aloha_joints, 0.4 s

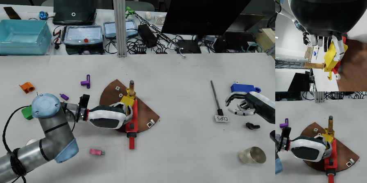R joints 40 -116 127 -193 -66 -37, 460 -505 226, 16 97 -20, 95 -21 -24, 38, tips -29 109 192, -30 162 193, -52 159 185, -19 106 114, -62 116 85. L joints -34 -126 -95 13 123 196, 505 -7 121, 46 -23 -86, 46 89 0, 63, tips -66 -92 182, -64 -173 186, -84 -159 173, -37 -102 119, -79 -117 77. Camera 186 -29 844, 50 -7 -86, -6 -100 5
[-0.600, -2.207, -1.665, 0.224, 2.141, 3.429, 0.60, -0.066, -0.092, 0.182, -0.064, -0.173, 0.186, -0.084, -0.159, 0.173, -0.037, -0.102, 0.119, -0.079, -0.117, 0.077, 0.703, -2.021, 2.217, -3.377, -1.160, -0.647, 0.36, -0.029, 0.109, 0.192, -0.030, 0.162, 0.193, -0.052, 0.159, 0.185, -0.019, 0.106, 0.114, -0.062, 0.116, 0.085]

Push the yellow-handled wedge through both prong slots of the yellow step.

[-0.604, -2.216, -1.650, 0.216, 2.146, 3.426, 0.16, -0.066, -0.092, 0.182, -0.064, -0.173, 0.185, -0.084, -0.159, 0.173, -0.037, -0.102, 0.119, -0.079, -0.117, 0.077, 0.703, -2.021, 2.217, -3.377, -1.160, -0.647, 0.40, -0.029, 0.109, 0.192, -0.030, 0.161, 0.193, -0.052, 0.159, 0.185, -0.018, 0.106, 0.114, -0.062, 0.116, 0.085]
